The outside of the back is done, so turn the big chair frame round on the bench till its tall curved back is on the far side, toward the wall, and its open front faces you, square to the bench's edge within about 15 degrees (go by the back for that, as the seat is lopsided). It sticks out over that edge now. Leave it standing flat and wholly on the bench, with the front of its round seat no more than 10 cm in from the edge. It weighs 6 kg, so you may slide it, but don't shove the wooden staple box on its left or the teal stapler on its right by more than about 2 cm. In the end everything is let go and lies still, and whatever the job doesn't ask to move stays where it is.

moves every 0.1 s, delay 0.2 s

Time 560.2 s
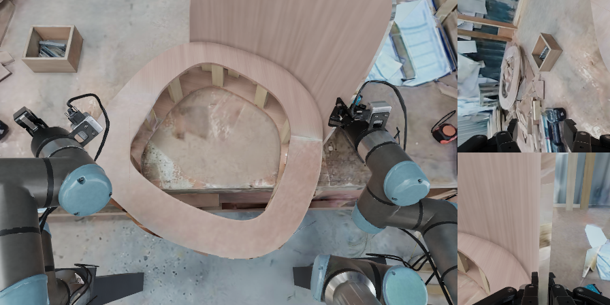C570 R576674350492550586600500509012 L394651323436549559536587467059

R500497500 L478501491
R500496500 L479501492
R500496501 L481501493
R500496501 L483501493500501501500
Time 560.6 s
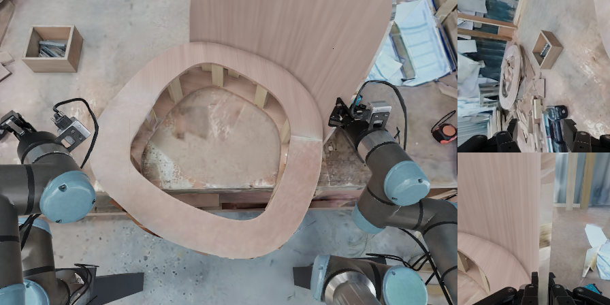C570 R576674350492550586600500509012 L389651321437549560535587466059

R500496501 L486501495
R499495501 L488501495
R499495501 L489501495
R499494501 L489502496
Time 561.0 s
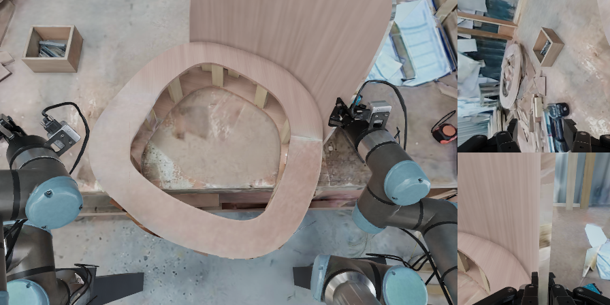C570 R576674350492550586600500509012 L384651319437548561535587466059

R499494501 L490502496500501500500
R499493501502499500490 L493501497
R499492501 L495501498
R498491501 L498500499
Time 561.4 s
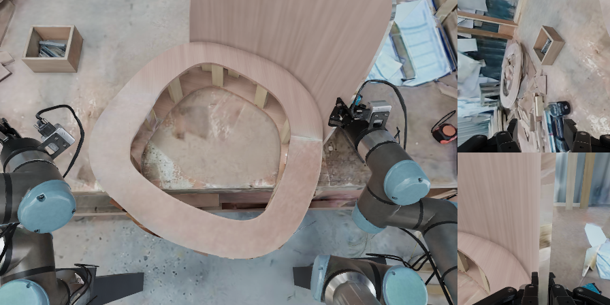C570 R576674350492550586600500509012 L382652318437548561534588466059

R498490501503499500490
R498489501503499500490
R498488501503499500490
R497488502503499500490
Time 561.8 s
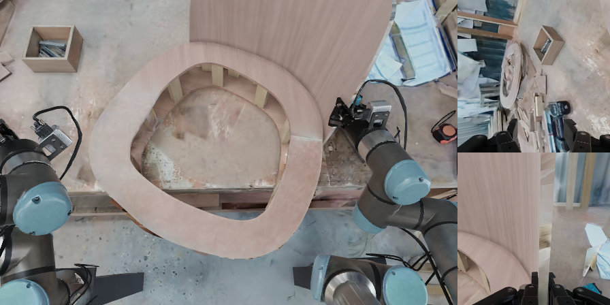C570 R576674350492550586600500510012 L381652318438548561534588466059

R497487502503499500490
R497487502
R496486502
R500500500500500500490
R500500500
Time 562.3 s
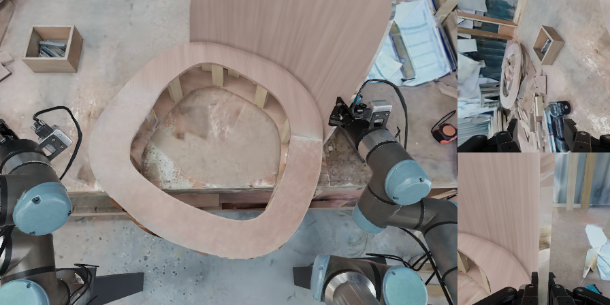C570 R576673350492550586600500510012 L381652318438548561534588466059

R502505500
R504509499
R503508499
R503507500
R502506500
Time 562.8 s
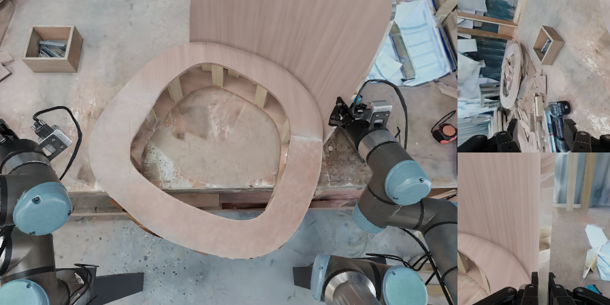C570 R576673350491550586600500510012 L381652318438548561534588466059

R501505500
R501505500
R501504500
R500503500499500500490
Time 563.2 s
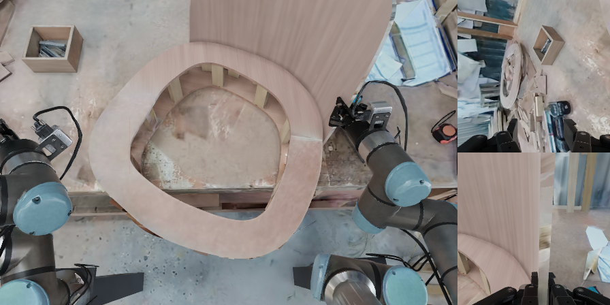C570 R576673350491549587599500510012 L381652318438548561534588466059

R499502501
hold
R499501501500500500490
R499500501
R499499500
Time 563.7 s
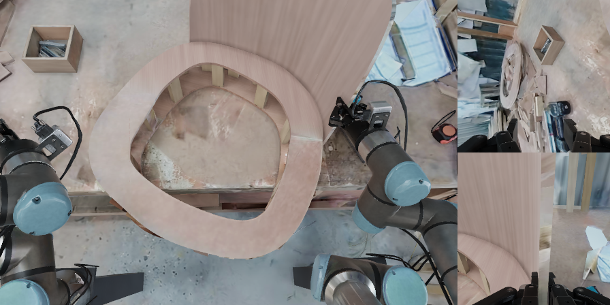C570 R576673351491549587599500510012 L381652318438548561534588466059

hold
R498498500
R498497500
R497497500
R497495501
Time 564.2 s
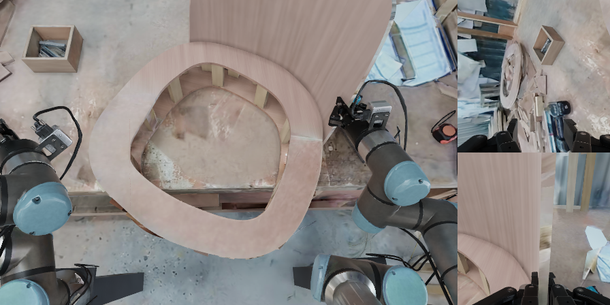C570 R576673351491549587600500510012 L381652318438548561534588466059

R496494501
R495493501501499499490
R495491501
R494490501
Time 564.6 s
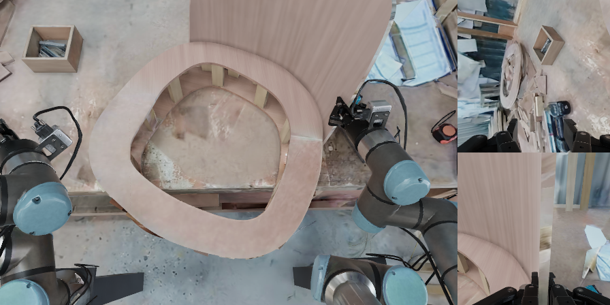C570 R576673351492550586600500509012 L381652318438548561534588466059

R494489501
R494488501
R494487501
R494488501502499499490
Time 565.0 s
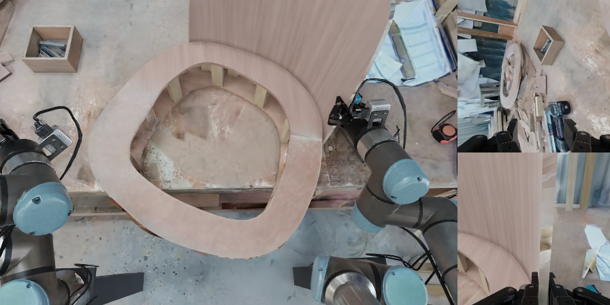C570 R575673351492550586600499509012 L381652318438548561534588466059

R494488501
R495490501
R500500500500500500490
hold
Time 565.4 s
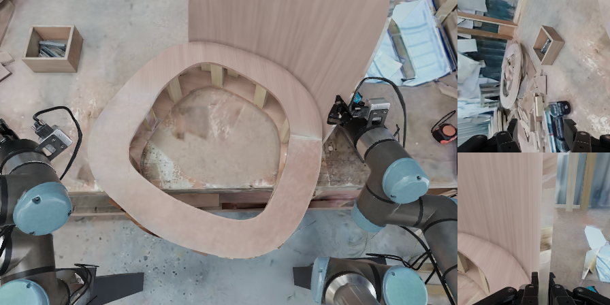C570 R575672351493550586600498509012 L381652318438548561534588466059

R502504500
R504507499
R506511498
R507513498
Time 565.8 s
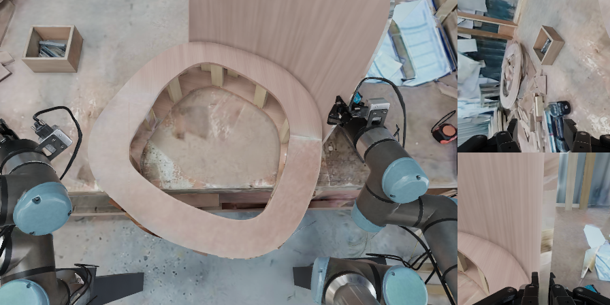C570 R575673351493551586600498509011 L381652318438548561534588466059

R507513498
R507513498
R506512498
R506512498
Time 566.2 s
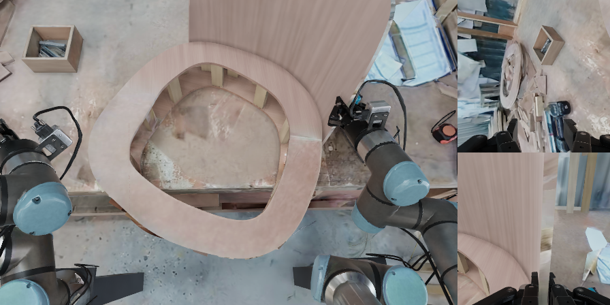C570 R575673351491548587599498511012 L381652318438548561534588466059

R506512498
R506512498
R506512498
R506511499
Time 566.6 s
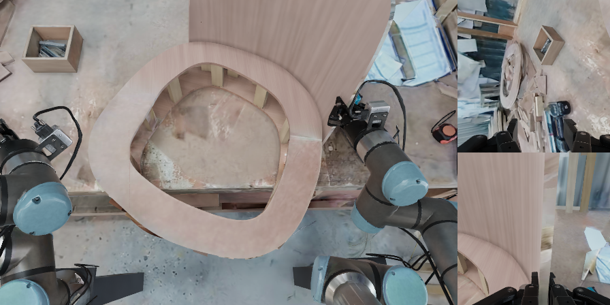C570 R575673351492549587599498510012 L381652318438548561534588466059

R506511499
R506511499
R506511499
R506511499
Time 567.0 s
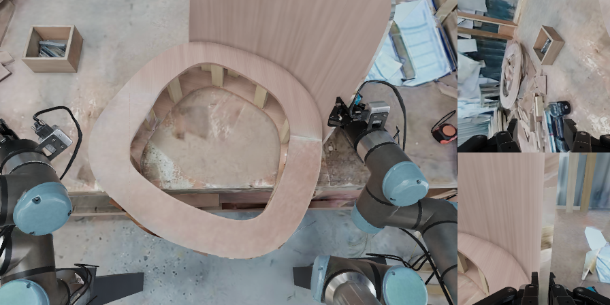C570 R575673350492549587599498510012 L381652318438548561534588466059

R506511499
R506511499
R506511499
R506511499
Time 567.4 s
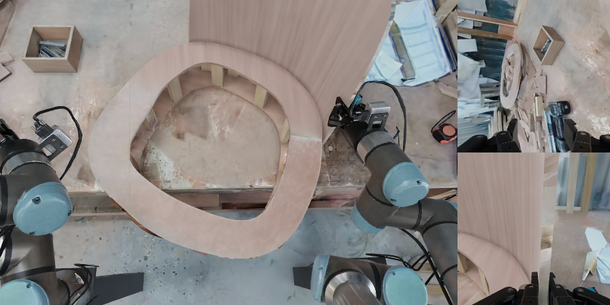C570 R575673350492548587599498510012 L381652318438548561534588466059

R506511499
R506510499
R506511499
R506511499
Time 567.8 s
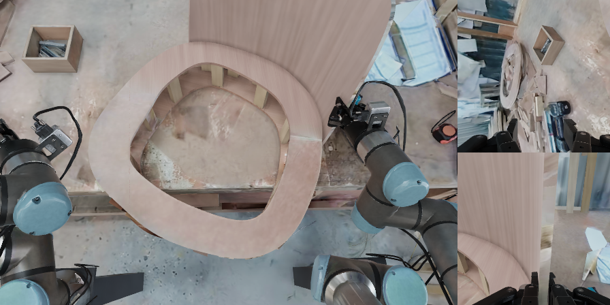C570 R575673350492548587599498510012 L381652318438548561534588466059

R506510499
R506510499
R506510499
R506510499
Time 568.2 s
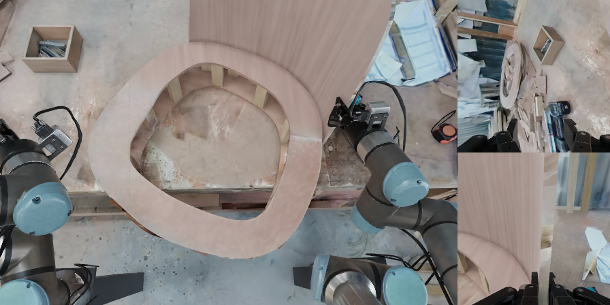C570 R575673350492549587599498510012 L381652318438548561534588466059

R506510499
R506510499
R506510499
R506510499
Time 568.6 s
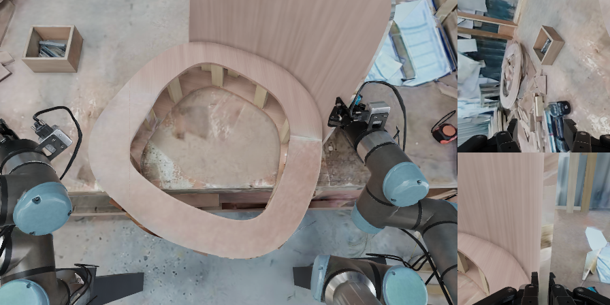C570 R575673350492549587599498510012 L381652318438548561534588466059

R506510499
R506510499
R506510499
R506510499
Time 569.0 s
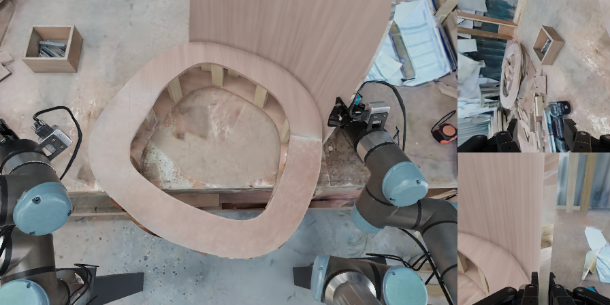C570 R575674350492549587599498510012 L381652318438548561534588466059

R506510499
R506510499
R506510499
R506510499
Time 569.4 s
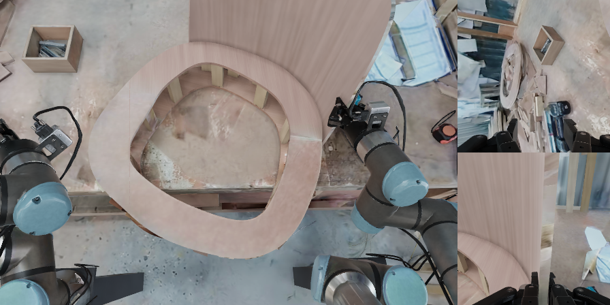C570 R575674350492549587599498510012 L381652318438548561534588466059

R506510499
R506510499
R506510499
R506509499
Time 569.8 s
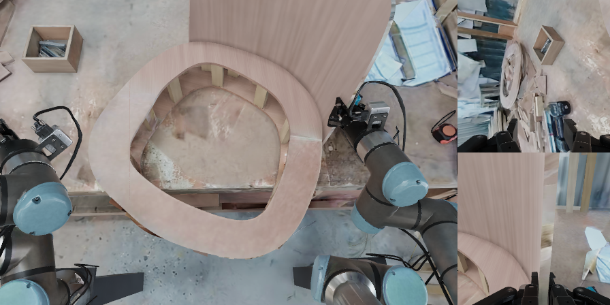C570 R575674350492549587599498510012 L381652318438548561534588466059

R506509499
R506509499
R506509499
R506509499
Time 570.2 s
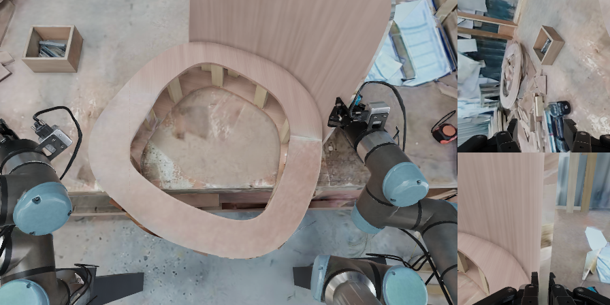C570 R575674350492549587599498510012 L381652318438548561534588466059

R506509499
R505509499
R506509499
R506509499
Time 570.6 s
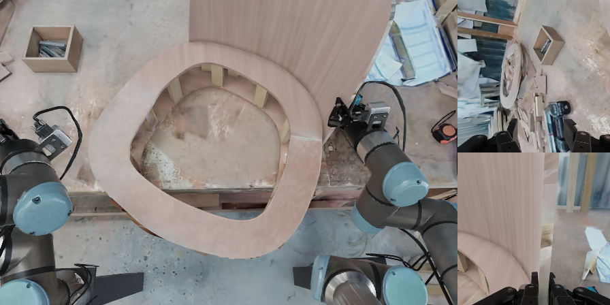C570 R575674351492549587599498510012 L381652318438548561534588466059

R506509499
R505509499
R505509498
R505509499
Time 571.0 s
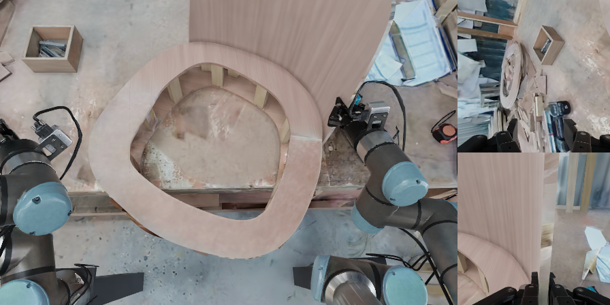C570 R575674351492549587599498510012 L381652318438548561534588466059

R505509499
R505509499
R505509499
R505509499
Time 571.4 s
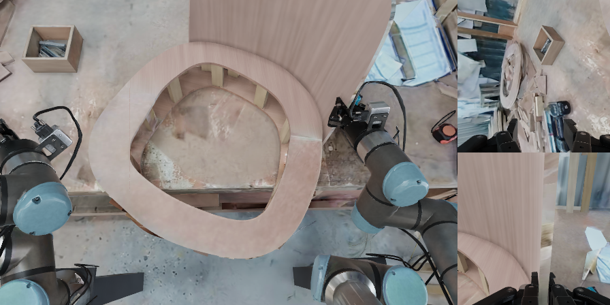C570 R575674351492549587599498510012 L381652318438548561534588466059

R505509499
R505507499498501500514
R505506499498501500507
R505505499498501500525
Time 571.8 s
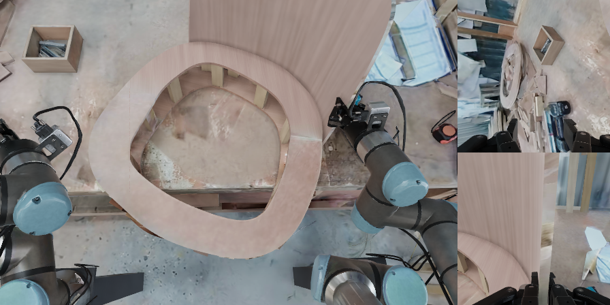C570 R575674351492549587599498510012 L381652318438548561534588466059

R505504499498501500525
R503495498500500500532
R501487498501499500527
R500471498504499501518
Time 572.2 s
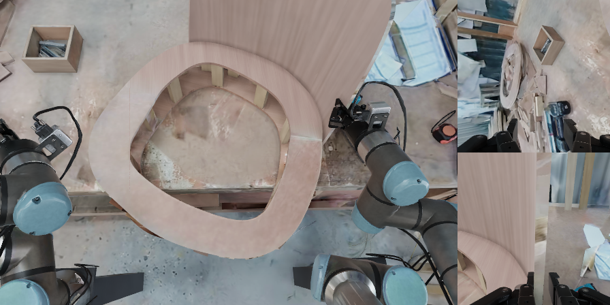C570 R577675350493550586600498509021 L381652318438548561534588466059

R500457498506498501511
R499444498508498501500
R499435499509498502500
R499430500509498502500
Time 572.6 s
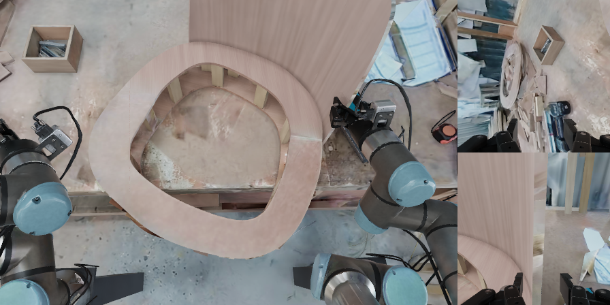C570 R577671350492548587600499510048 L381652318438548561534588466059

R499427501510498502500
R498426503510498502500
R498425504510497502500
R498430505509497502500
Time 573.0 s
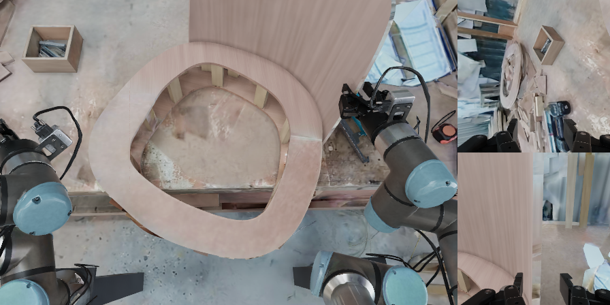C570 R577653350490541591599499511048 L381652318438548561534588466059

R498434506509498502500
R498447505507498502500
R498459505506499501500
R499474503504499501500
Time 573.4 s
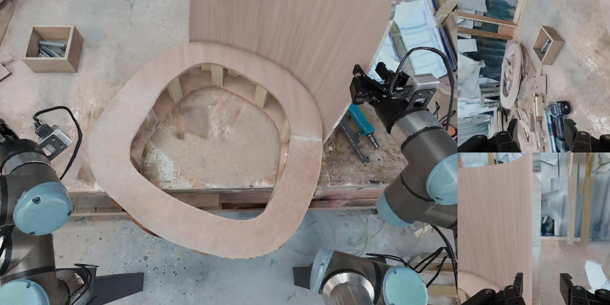C570 R576636351488533593599499513048 L381652318438548561534588466059

R499484502
R499492501
R499496501
hold
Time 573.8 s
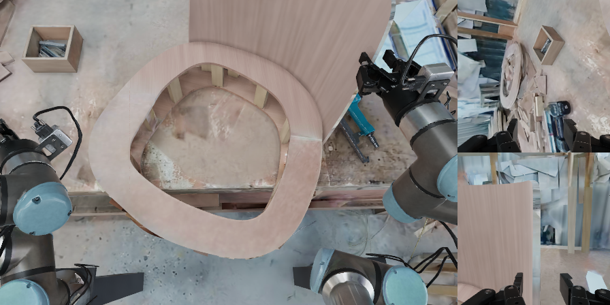C570 R576629352487530595599500514048 L381652318438548561534588466059

hold
hold
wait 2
R497500506500500500479
R495499511499500500479
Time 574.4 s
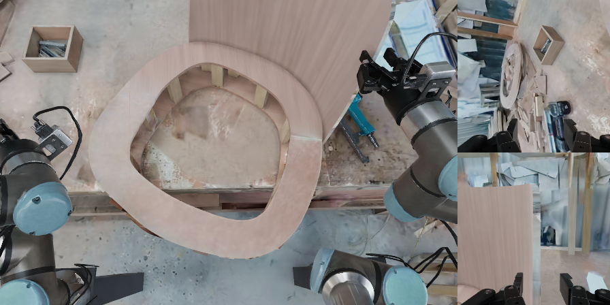C570 R576628352486529595599500514048 L381652318438548561534588466059

R494499514499500500476
R494499515
R495499511500500500483
R497499507500500500492
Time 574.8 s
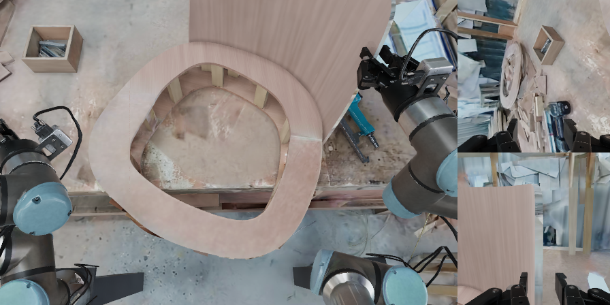C570 R575627354486529595599500514032 L381652318438548561534588466059

R498499504500500500494
R499500502500500500495
hold
hold
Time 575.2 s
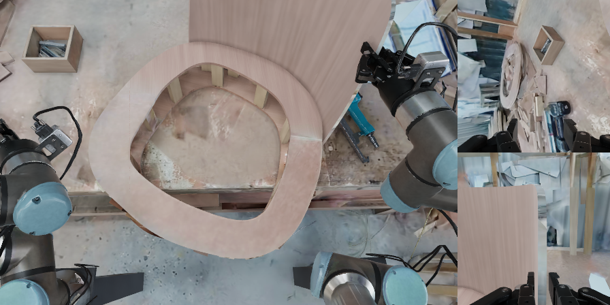C570 R574627357486529595599500515020 L381652318438548561534588466059

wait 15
R500500500500500500495
R501500500500500500495
R501500500500500500495
hold
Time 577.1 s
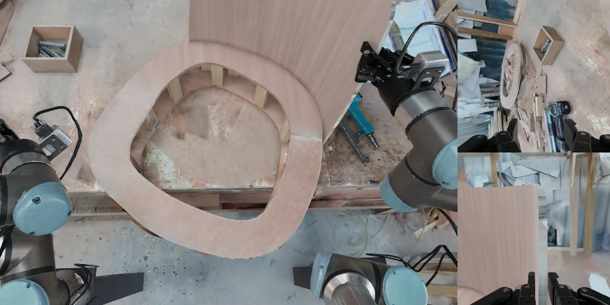C570 R574627357486529595599500515019 L381652318438548561534588466059

hold
hold
hold
hold
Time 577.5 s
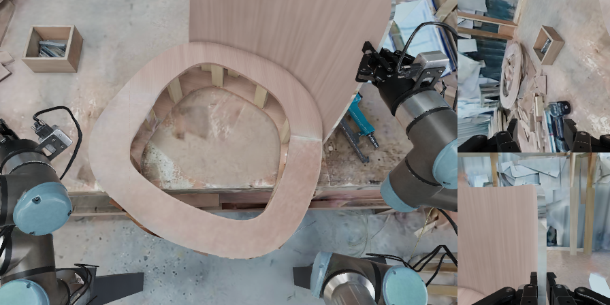C570 R574627357486529595599500515014 L381652318438548561534588466059

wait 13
R499499500500500500495
R499499500500500500495
R500499500500500500495
hold
hold
hold
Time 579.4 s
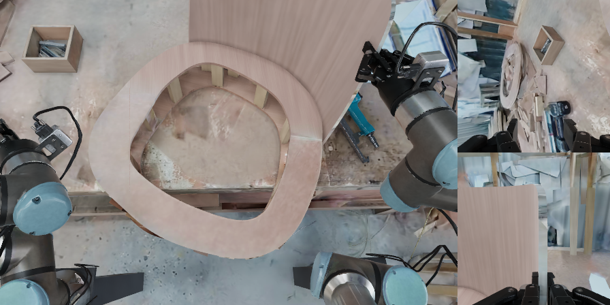C570 R574627357486529595599500515011 L381652318438548561534588466059

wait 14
R500499500500500500489
R500499500500500500489
R500499500500500500489
hold
hold
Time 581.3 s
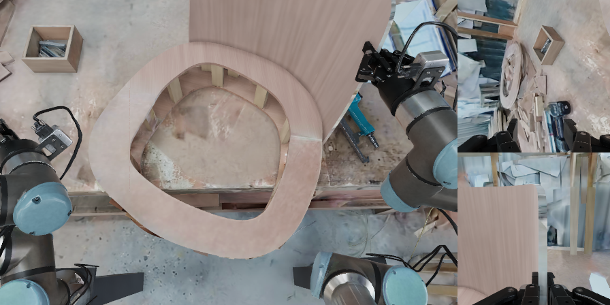C570 R574627357486530594599500515011 L381652318438548561534588466059

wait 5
R500498500
R499497500
R499496500
R499495500
R498494500
R498494500502500500490
R498493499
R498494499
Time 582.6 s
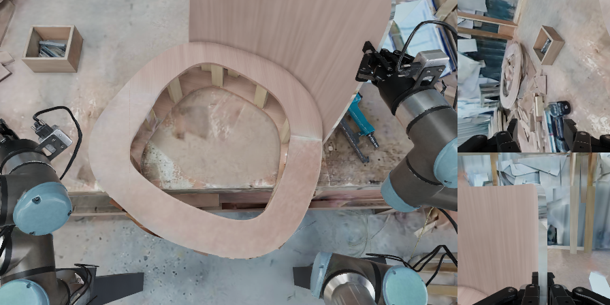C570 R574627357486531594599500515011 L381652318438548561534588466059

R498494499
R498494499
R498494499
R498494499
